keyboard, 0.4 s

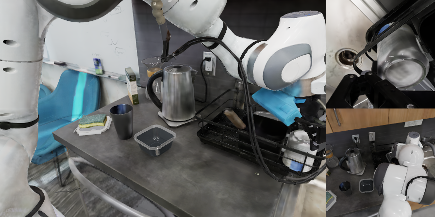R 373 374 491, 27 96 4, -15 0 99, 74. Camera 506, -2 46 89, 100 5 0

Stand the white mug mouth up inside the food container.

> x40
